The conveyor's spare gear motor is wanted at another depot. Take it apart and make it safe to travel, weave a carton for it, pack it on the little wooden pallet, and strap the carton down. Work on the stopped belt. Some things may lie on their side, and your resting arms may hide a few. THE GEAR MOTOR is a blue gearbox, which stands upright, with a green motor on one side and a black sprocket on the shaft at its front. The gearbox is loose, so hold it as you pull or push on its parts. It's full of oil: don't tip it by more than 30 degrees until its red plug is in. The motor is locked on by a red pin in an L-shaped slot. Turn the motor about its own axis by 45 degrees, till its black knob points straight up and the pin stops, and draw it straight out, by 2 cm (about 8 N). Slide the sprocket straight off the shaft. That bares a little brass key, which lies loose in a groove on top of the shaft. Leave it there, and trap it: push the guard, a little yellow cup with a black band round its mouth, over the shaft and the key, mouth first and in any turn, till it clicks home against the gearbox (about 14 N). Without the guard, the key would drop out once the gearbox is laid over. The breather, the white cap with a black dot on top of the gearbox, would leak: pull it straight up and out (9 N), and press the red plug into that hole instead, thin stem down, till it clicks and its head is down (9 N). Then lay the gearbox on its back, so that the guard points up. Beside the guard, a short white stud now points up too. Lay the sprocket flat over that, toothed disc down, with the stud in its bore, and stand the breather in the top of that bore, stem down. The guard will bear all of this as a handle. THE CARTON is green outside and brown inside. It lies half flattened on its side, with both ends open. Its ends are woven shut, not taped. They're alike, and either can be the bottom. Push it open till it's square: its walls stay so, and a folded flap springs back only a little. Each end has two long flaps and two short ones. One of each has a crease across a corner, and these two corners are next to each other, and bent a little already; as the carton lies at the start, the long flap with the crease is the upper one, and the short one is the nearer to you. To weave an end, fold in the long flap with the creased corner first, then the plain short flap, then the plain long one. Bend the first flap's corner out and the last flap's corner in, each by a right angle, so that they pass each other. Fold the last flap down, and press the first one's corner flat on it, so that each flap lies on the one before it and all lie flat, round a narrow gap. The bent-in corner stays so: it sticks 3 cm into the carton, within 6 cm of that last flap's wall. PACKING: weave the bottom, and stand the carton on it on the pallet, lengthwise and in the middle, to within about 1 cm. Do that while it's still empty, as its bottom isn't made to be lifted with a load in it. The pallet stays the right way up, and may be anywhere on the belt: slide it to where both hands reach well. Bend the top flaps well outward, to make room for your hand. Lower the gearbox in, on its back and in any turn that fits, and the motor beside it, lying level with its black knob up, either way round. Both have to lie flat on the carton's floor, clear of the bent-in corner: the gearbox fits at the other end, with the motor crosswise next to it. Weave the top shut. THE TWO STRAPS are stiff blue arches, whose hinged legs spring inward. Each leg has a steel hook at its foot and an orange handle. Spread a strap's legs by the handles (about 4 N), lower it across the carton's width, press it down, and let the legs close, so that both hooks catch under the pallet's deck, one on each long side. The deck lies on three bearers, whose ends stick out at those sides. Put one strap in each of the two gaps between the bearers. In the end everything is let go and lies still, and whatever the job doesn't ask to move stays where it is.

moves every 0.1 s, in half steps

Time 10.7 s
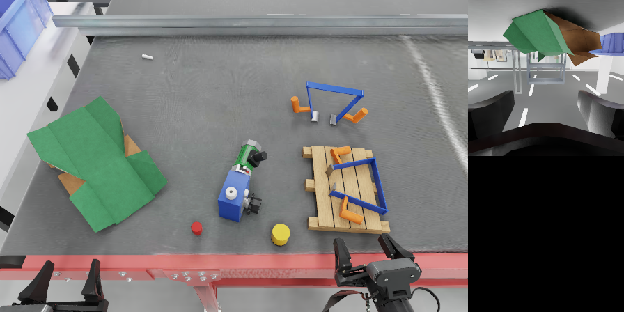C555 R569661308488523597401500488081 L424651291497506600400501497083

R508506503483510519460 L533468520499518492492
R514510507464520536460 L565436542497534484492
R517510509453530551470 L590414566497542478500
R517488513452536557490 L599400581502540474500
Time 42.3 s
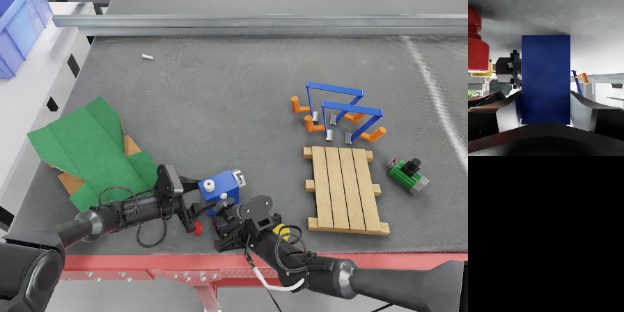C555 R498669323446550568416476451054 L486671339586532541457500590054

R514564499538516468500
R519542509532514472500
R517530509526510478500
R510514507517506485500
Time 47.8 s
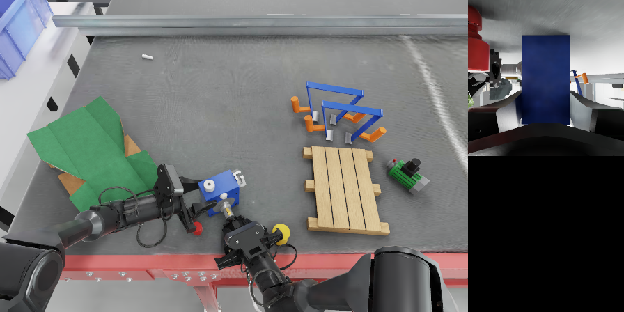C555 R502681323461544580410500456035 L486671339586532541457500590054

R505456484489500509490
R508460476470502526490
R510478473453502539490
R506494472439506550490
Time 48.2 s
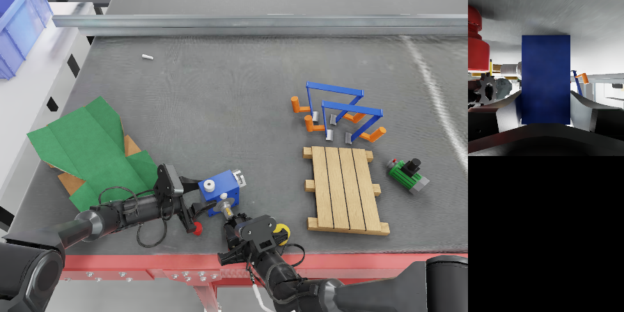C555 R503673320455548575411477461035 L486671339586532541457500590054

R504500476432508554490
R497500478430512552490
R495500478429514549490
R495500478425516543490
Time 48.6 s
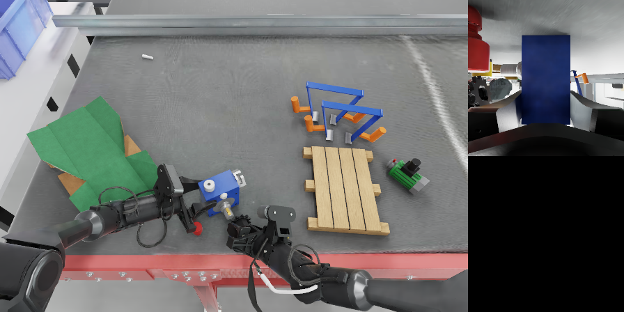C555 R504672317446557561422439487035 L486671339586532541457500590054

R491496477421518541490
R497494490423522539490
R502492498423530539490
R510496507422536535490
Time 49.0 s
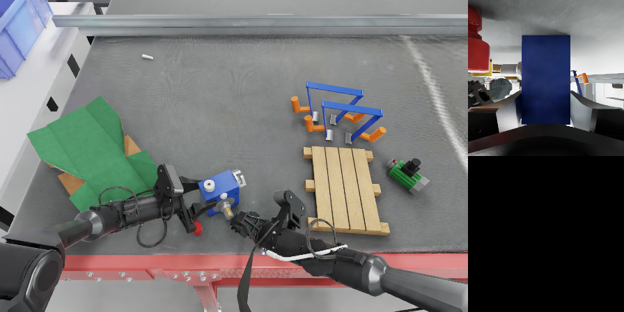C555 R506670318441565549439425526035 L486671339586532541457500590054

R513498509418538531490
R521504515412540524490
R531512518409540516490
R538522525411544512490
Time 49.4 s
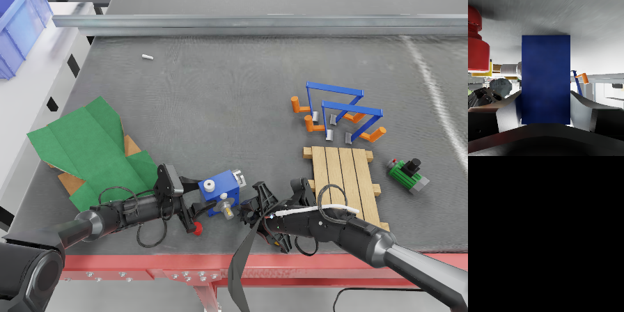C555 R510667324442573537463437568035 L486671339586532541457500590054

R544528527411546508490
R548530529418548505490
R550530529422548503490
R554536532426546501490
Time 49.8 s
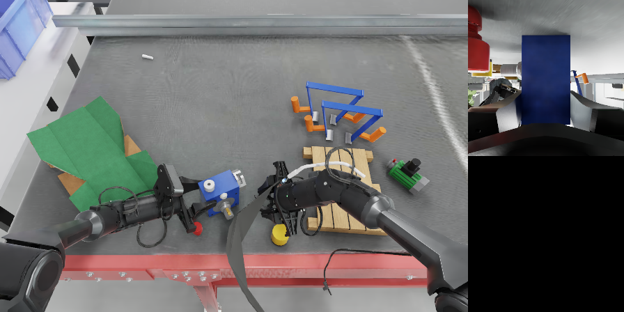C555 R519670333450583525490466593035 L486671339586532541457500590054

R556542534430546501490
R552552533438540500490
R546556529444536500490
R527560512458522503490
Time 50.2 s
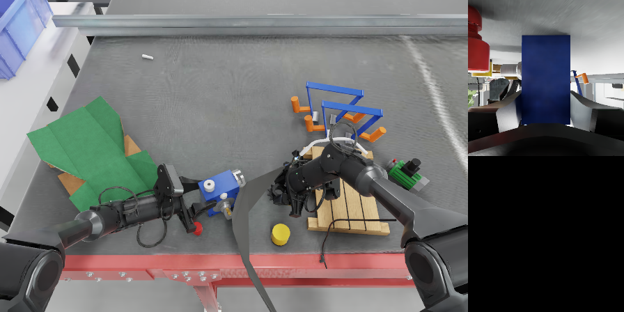C555 R529678344458589516514489598035 L486671339586532541457500590054

R512560495468512504490
R499550482478502507490
R493538482482500507490
R492524475484498507490
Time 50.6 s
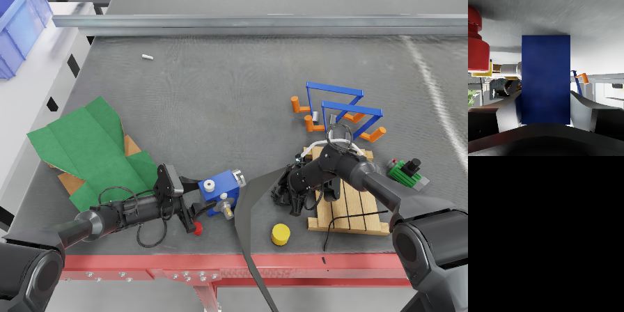C555 R532685346460591514518493598036 L486671339586532541457500590054

R488512471483498509490
R488506469483496509490
R488504469483496509490
R488504469483496509490
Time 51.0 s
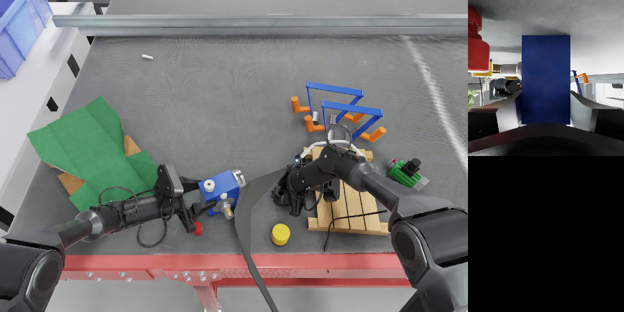C555 R532686346460591514518492598036 L486671339586532541457500590054

R488504469483498509490
R490504471484498507490
R492504473486496505490
R495504478490496503490
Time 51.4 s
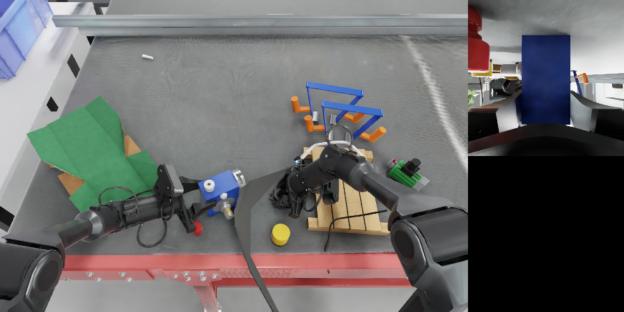C555 R531686344457590510518498598036 L486671339586532541457500590054

R497500488494498502490
R498500494
hold
hold
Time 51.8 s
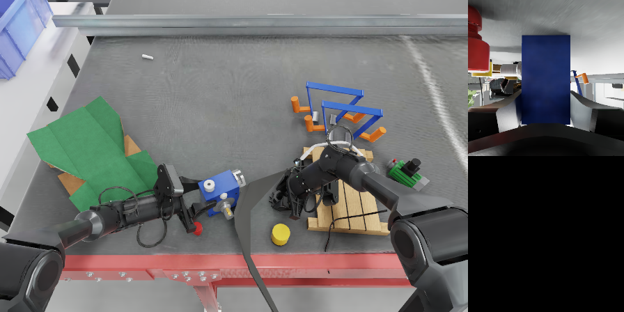C555 R530686343457590508518500598036 L486671339586532541457500590054

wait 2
R500500500500500500521
R500502500500500500521
R500502500500500500518
hold
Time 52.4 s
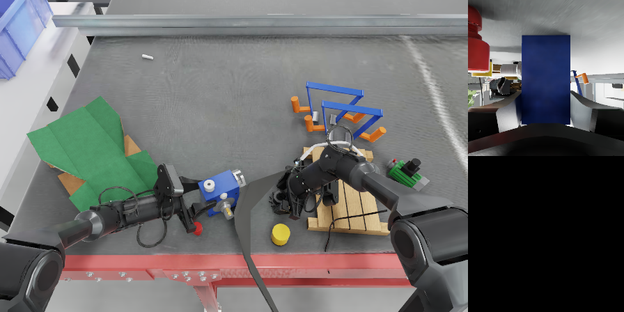C555 R530686343457590508518500598055 L486671339586532541457500590054

R502474500
R506446500
R505424482
R506410464504500502500
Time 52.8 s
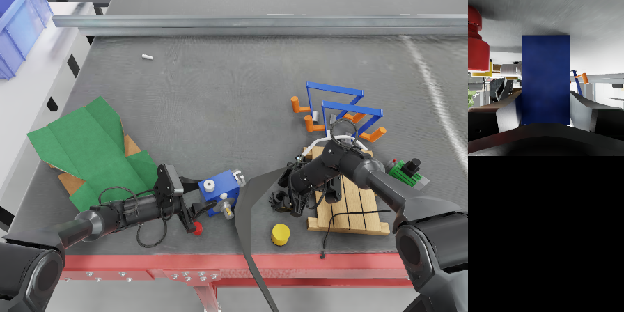C555 R530679341456590507518501598056 L486671339586532541457500590054

R500424432504500504500
R496442408504498506500
R491478389501498508500
R486502383499498508500
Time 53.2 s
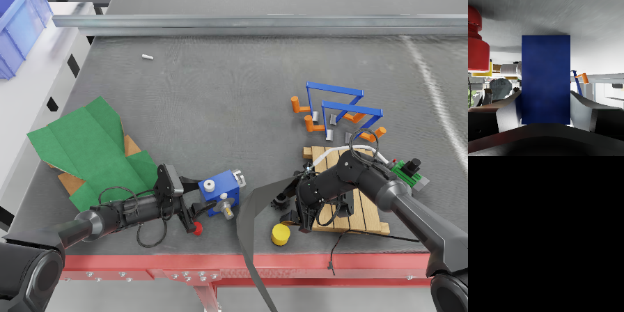C555 R531671326453588507517501598056 L486671339586532541457500590054

R486514413499500508500
R489516449504502506500
R491510481504502504500
R494506498
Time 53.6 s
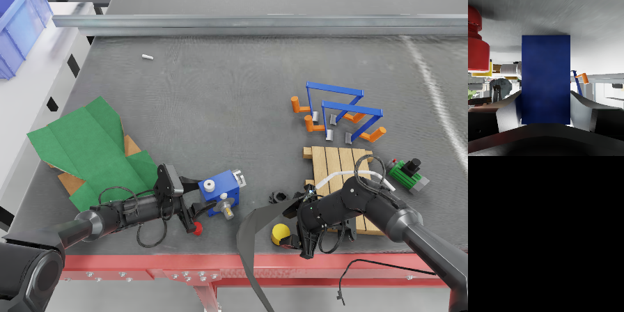C555 R530672316451587507518502598056 L486671339586532541457500590054

R494502504
R494502506
R494504506
R496504506
R496504504
